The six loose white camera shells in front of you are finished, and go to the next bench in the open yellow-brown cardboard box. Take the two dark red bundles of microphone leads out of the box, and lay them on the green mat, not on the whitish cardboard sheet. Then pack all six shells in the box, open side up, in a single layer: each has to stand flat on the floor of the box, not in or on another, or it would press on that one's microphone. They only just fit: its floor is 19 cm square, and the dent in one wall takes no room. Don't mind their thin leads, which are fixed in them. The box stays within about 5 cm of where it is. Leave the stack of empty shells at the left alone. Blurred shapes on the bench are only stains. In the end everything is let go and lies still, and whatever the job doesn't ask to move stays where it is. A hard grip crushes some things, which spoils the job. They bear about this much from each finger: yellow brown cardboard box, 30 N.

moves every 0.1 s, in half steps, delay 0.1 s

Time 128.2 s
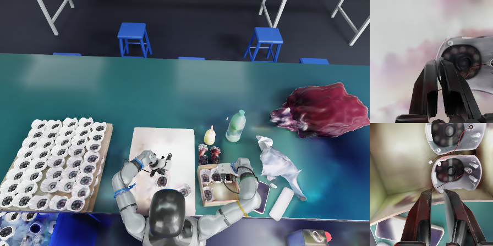C555 R566771361491599505508496600012e566706316 L481782368543589486474497404004e443720337

L508488512
L508488509
L510488508
L508488509
L507488507
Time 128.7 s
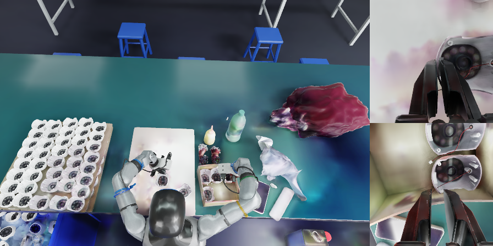C555 R566771361491599505508496600012e566706316 L481781369544589488476498403004e443720338

L505492506
L504496502
hold
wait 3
L501524499494504503497
L500546497490506504497
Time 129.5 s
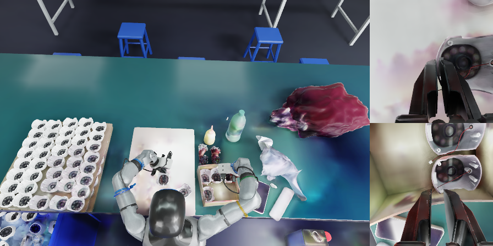C555 R566771361491599505508496600012e566706316 L482780369545589489476500403004e443720338

L497538500493502504497
L493522504
L493516501
L493516501
L494512500
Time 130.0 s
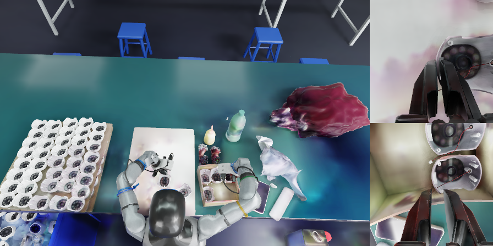C555 R566771361491599505508496600012e566706316 L483786369544588484475496403004e446725339

L494510500500502503514
L493508498500502503511
L493508498500500503507
L493508498
L492508497
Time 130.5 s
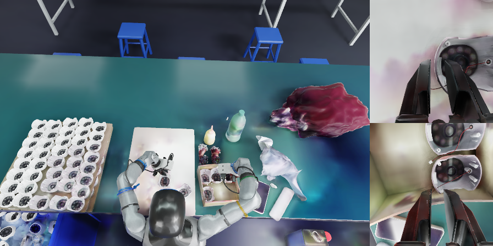C555 R566771361491599505508496600012e566706316 L483787369544588485474496404014e446725339

L493506498
L496464498
L496422498
L500436497
L506474492
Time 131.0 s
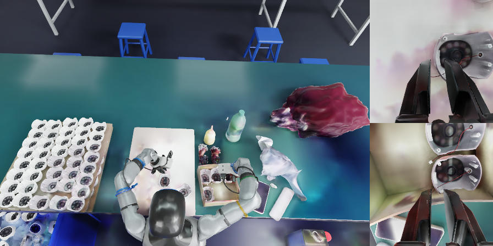C555 R566771361491599505508496600012e566706316 L482779370542590486474497403014e445721338

L507496493
L506496497
L504494502
L506494500
L504496502
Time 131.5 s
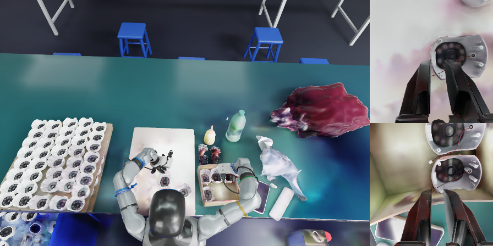C555 R566771361491599505508496600012e566706316 L482778369542589484474495403014e444719338

L504496502
hold
hold
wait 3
L475496485500500500540
L449492468500500500540
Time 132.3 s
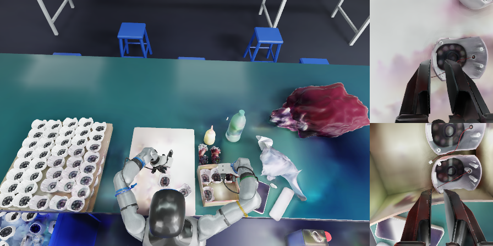C555 R566771361491599505508496600012e566706316 L482777369543589485475496403022e443719337

L448496464499504501540
L445502458498506504534
L440500455500504503521
L444500459500504503507
L447504456497506503500
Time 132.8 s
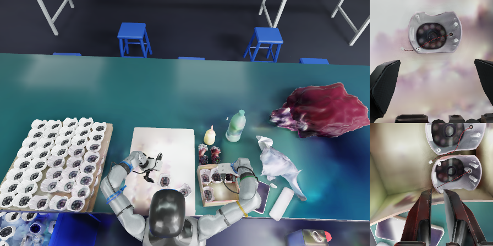C555 R566771361491599505508496600012e566706316 L469774363545588487477497403081e433715330

L447502459497506503500
L445500461
L469504472497504503500
L474506475
L473506476
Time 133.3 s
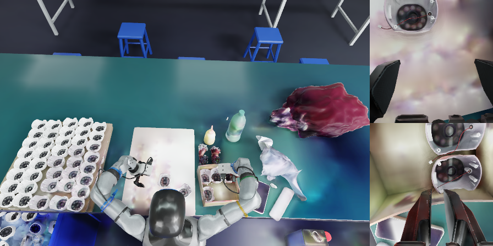C555 R566771361491599505508496600012e566706316 L460773356545588486476497403081e426713323

L470504476
L475504479
L481506482
L485506484
L485506484
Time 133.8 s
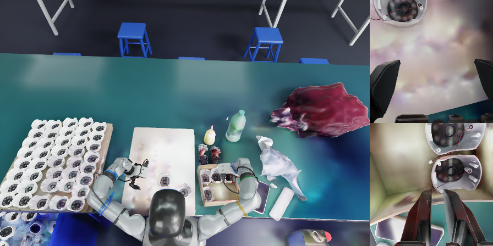C555 R566771361491599505508496600012e566706316 L455772353545588486476497403081e423713319

L487506485
L487506485
L488506487
L489508488
L493508490
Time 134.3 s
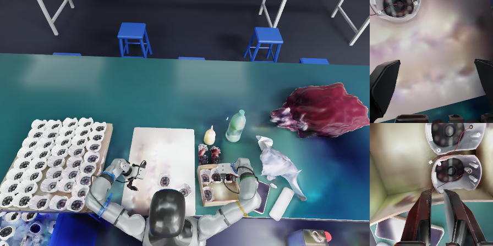C555 R566771361491599505508496600012e566706316 L453771352545588486476497403081e422713317

L495508491
L495508491
L498508491
L498508491
L499506493
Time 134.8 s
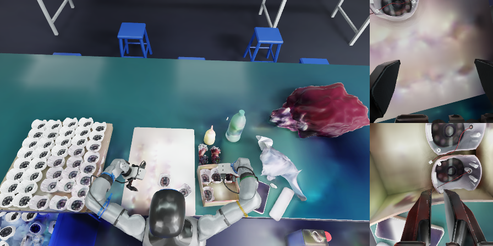C555 R566771361491599505508496600012e566706316 L452772351544588486475497403081e422713317

L497506494
L497504497
hold
hold
hold
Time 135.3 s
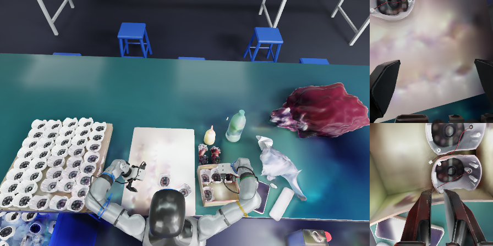C555 R566771361491599505508496600012e565706316 L452772351544589485475496403081e422713317

R492500510501502501500e497500506
R469498534510504505500e491502517
R435494568522506512500e482504530
R395490596530510521500e473506541
R362488607534514528500e462512553
R335486604531520534500e452516557
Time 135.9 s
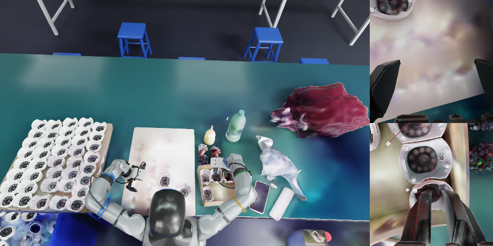C555 R553771373484597517510485598012e561707322 L452772351544589485475496403081e422714317

R319490586525524539500e445520558
R306496558514526539500e439526555
R311504524502528538500e435528548
R319510489490524534500e434530541
R338514458480520526500e438530532
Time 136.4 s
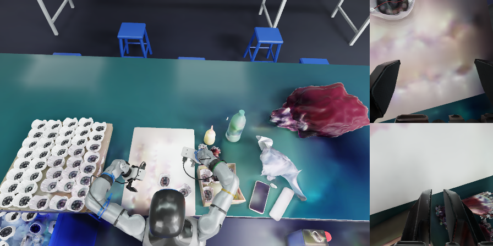C555 R511772385464588531529479593012e548712335 L452772351544589485475496403081e422714317

R361514440475514520500e442530523
R390510433474510513500e453524516
R417504438478504509500e463518510
R447500456486502505500e476512506
R475496479494502503500e490504501
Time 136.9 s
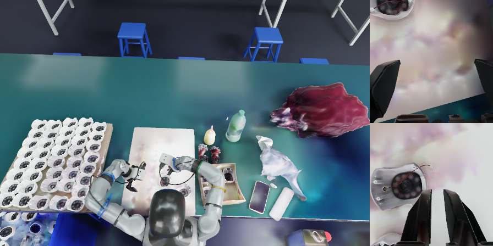C555 R485777372457588518537499593012e536718340 L452772351544589485475496403081e422714317

R490494492
R494494497
R494494497
R494492500
R496494498
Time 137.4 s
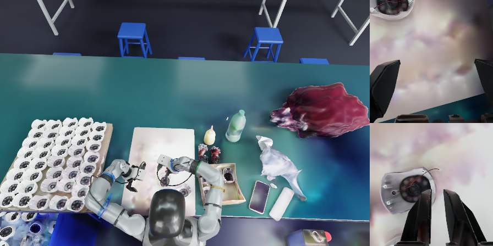C555 R483777371457589517538500593012e535719340 L452772351544589485475496403081e422714317

R499496501
R499496501
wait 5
R500512500
R500524500
R500532500
R504536502
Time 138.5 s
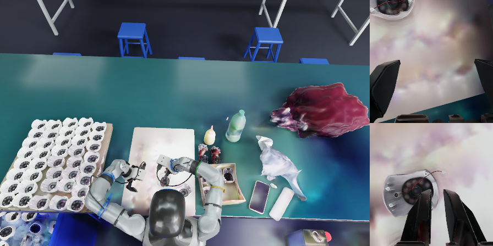C555 R482778370455588516538502593012e535720340 L452772351544589485475496403081e422714317

R506534503
R504530502
R503528500
R504526499
R506522500
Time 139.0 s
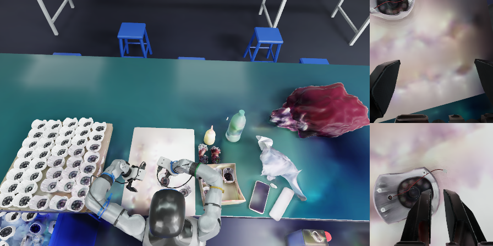C555 R482783370455588517538502593012e534723340 L452772351544589485475496403081e422714317

R504520502
R503522500
R503518497
R504514499
R503512497
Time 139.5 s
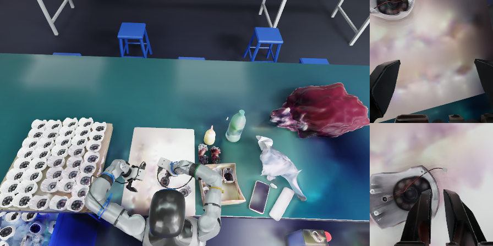C555 R482786371455588517538501592012e534725340 L452772351544589485475496403081e422714317

R503512497
R503512497
R503510497501498499487
R504510499501498499487
R503510497
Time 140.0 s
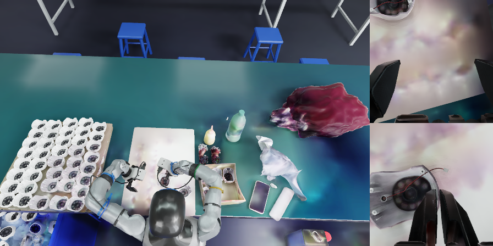C555 R482786371455588517538501593004e534725340 L452772351544589485475496403081e422714317

R504508496
R504508496
R504496496
R503484497
R503474497
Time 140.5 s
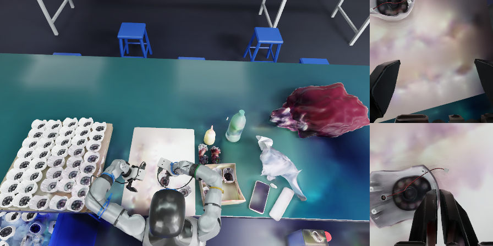C555 R482786371455588518537500593003e534725340 L452772351544589485475496403081e422714317

R500470500
R494476500
R494484500
R494488500
R493488501
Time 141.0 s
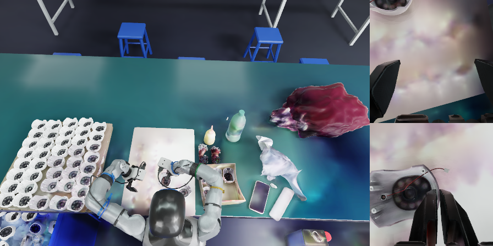C555 R484784370457589518537500593003e535723340 L452772351544589485475496403081e422714317

R493488501
R494488503
R496490501
R497494500
hold
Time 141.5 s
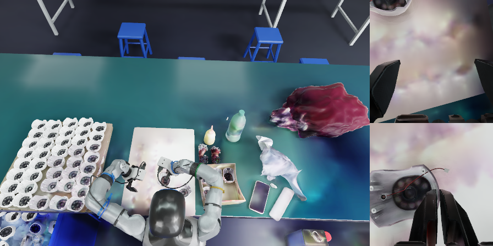C555 R483783371456588518537500593003e535723340 L452772351544589485475496403081e422714317

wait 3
R504498504e501498499
R513490515503502503497e509492498
R530482530507500505497e520484495
R549474545513500505497e531476493
R566468548514496503497e539470489
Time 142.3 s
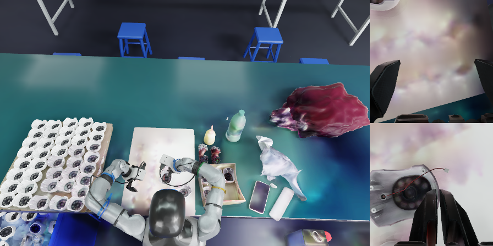C555 R486779374454586520539499592003e538720339 L452772351544589485475496403081e422714317

R583458549515492505497e546466482
R597452541514488503497e554462476
R610448529514484501497e557462467
R621450508510480496497e558462460
R629454488507478493497e557464453
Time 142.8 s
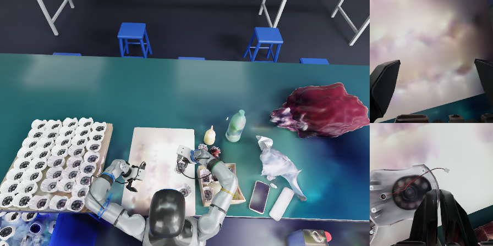C555 R507767383449582526534491594003e550712334 L452772351544589485475496403081e422714317

R632462464500476492497e555468447
R632472440493474490497e551474443
R625482421489474488497e547480441
R619490411485476487497e541486441
R605500402481478488497e535494444
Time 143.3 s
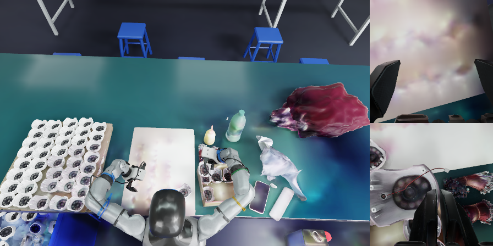C555 R535756374448583519518489598003e562705321 L452772351544589485475496403081e422714317

R588506401478480490497e528498450
R571510411479482492497e522500459
R553512427482486495497e514502471
R535512452487492495497e508502482
R521510475492496497497e505502493
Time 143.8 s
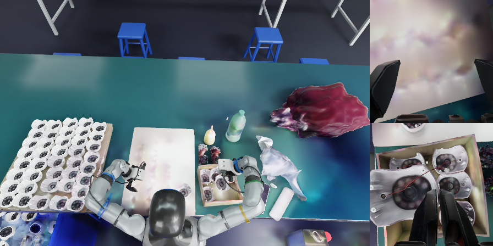C555 R551755357450587504506499600003e568704310 L452772351544589485475496403081e422714317

R510512488494498497497
R507510493
R506506497
R504508496
R504508496
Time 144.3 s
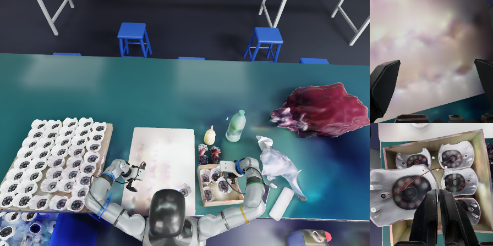C555 R553756355451587501504501600003e568704309 L452772351544589485475496403081e422714317

R503506497
R503504497
R504502499
R503502500
hold
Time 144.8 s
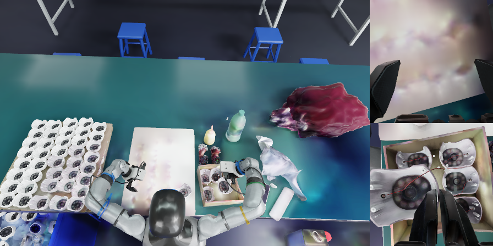C555 R553756354451587501505501600003e568704309 L452772351544589485475496403081e422714317

hold
hold
R499512499
R497524500
R496532501503498500497
R493532501
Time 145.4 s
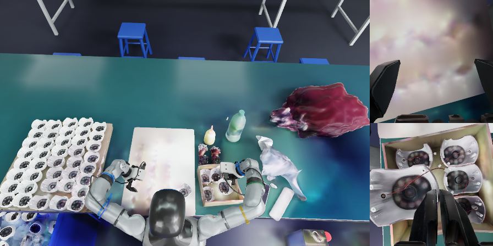C555 R554759354452588500505502600003e568705310 L452772351544589485475496403081e422714317

R493532501
R496532501503498500498
R499522501
R499522501
R501526501
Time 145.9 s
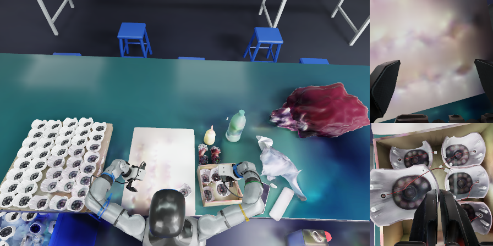C555 R552766354451587501503501600003e568707312 L452772351544589485475496403081e422714317

R501532501
R501530501
R501522501
R503522503
R503526503
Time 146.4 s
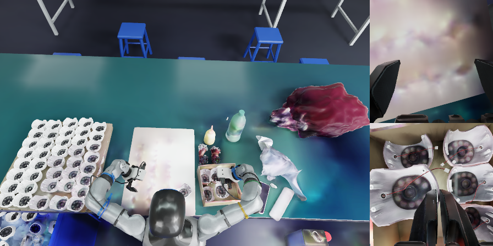C555 R552772354451587500503501600003e568709314 L452772351544589485475496403081e422714317

R501530501
R501530501
R503522503
R499522501
R494524500
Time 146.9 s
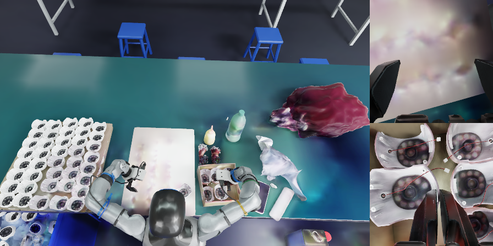C555 R552779354451587500502501600003e567712317 L452772351544589485475496403081e422714317

R490528498
R493518495
R499516496
R500516497
R501514499
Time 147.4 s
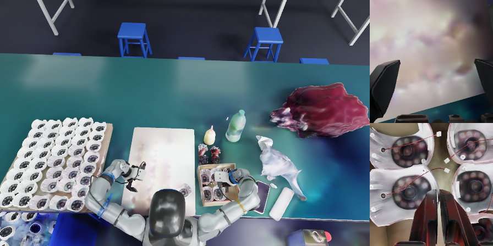C555 R550783353451587501503501600003e567714318 L452772351544589485475496403081e422714317

R501508501
R501504501
hold
R503500500501500499514
R503500500501500499510
